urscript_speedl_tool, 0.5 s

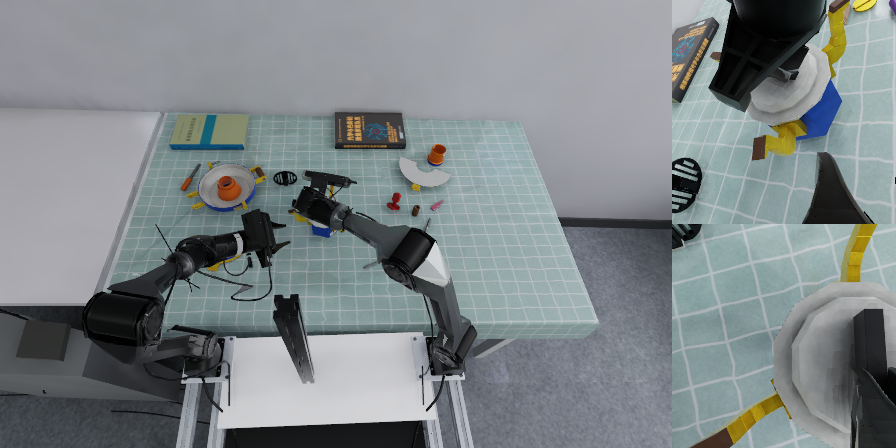R -23 839 559, 13 88 47, 97 -2 -23, 10. L -127 817 465, 70 52 49, 24 47 -85, 37. Camera 968, 1 85 52, 100 -2 0

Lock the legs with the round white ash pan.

speedl(in_tool([-0.001, 0.001, 0.000, -0.01, 0.00, 0.00]), a=5) # right
rq_move(255) # right
speedl(in_tool([0.000, 0.000, 0.000, 0.00, 0.00, 0.00]), a=5) # left
rq_move(158) # left
